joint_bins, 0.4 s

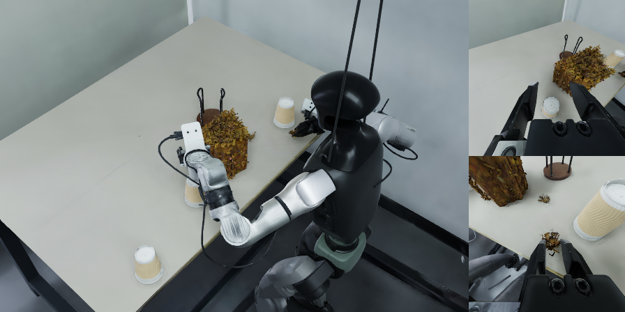R joints 11 -45 -14 -31 42 48 19, 251 -204 46, 70 35 -63, 43 -90 -3, 21. L joints -44 73 1 -11 -70 64 -18, 345 171 210, 71 -50 -49, -57 -82 1, 50. Camera -321 786 1145, 44 -52 -73, -76 -65 0

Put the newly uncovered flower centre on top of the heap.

128 127 129 127 129 127 126 53 128 128 128 128 128 128 128 155
